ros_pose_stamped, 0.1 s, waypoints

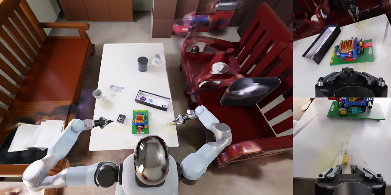R 474 -260 22, -7 71 -70, 100 10 0, 22. L 423 271 211, 37 -71 -60, -91 -13 -40, 0. Camera -90 32 1383, 53 -3 -85, -3 -100 2
right_pose: {position: {x: 0.4738, y: -0.2604, z: 0.0221}, orientation: {x: -0.619, y: -0.682, z: -0.263, w: 0.286}}
right_gripper: {position: 0.0216}
left_pose: {position: {x: 0.4226, y: 0.2713, z: 0.2107}, orientation: {x: 0.618, y: -0.646, z: 0.429, w: 0.127}}
left_gripper: {position: 0.0000}

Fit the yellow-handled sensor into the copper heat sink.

right_pose: {position: {x: 0.4728, y: -0.2575, z: 0.0215}, orientation: {x: -0.615, y: -0.680, z: -0.268, w: 0.295}}
right_gripper: {position: 0.0210}
left_pose: {position: {x: 0.4225, y: 0.2711, z: 0.2105}, orientation: {x: 0.619, y: -0.645, z: 0.431, w: 0.128}}
